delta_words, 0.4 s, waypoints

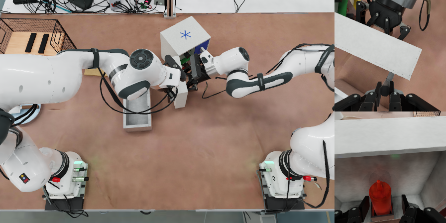R 64 940 502, -76 65 -4, -9 -4 100, 58. L 5 838 410, 24 96 17, 57 -1 -82, 18. Camera 1044, 0 94 34, 100 0 0

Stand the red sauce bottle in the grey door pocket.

R right 176 up 69 away 5 tipnear 3 cw 15 tipright 6 open 1 L right 0 close 18
